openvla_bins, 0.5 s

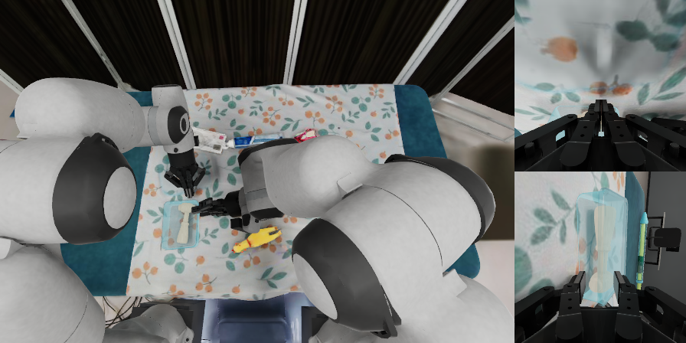R -172 121 844, -90 22 39, -44 -32 -84, 34. L -215 64 877, 6 86 50, 100 -9 4, 1. Camera 869, 1 -37 -93

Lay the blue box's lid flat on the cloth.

128 127 128 128 128 128 102 128 128 128 127 129 128 0
